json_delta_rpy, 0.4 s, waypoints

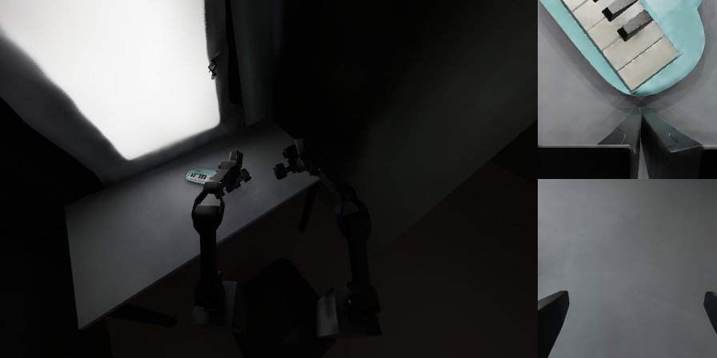R 539 7 131, 51 49 -71, 60 -79 -12, 86. L 484 268 22, 27 25 -93, 66 -75 -1, 0. Camera -112 38 863, 62 4 -78, 5 -100 -1

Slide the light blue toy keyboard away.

{"right": {"position": {"x": 1.1, "y": -2.4, "z": 0.1}, "rotation": {"roll": -0.1, "pitch": 0.0, "yaw": -0.2}}, "left": {"position": {"x": 20.5, "y": 8.3, "z": -0.1}, "rotation": {"roll": 0.7, "pitch": -0.1, "yaw": -16.6}}}
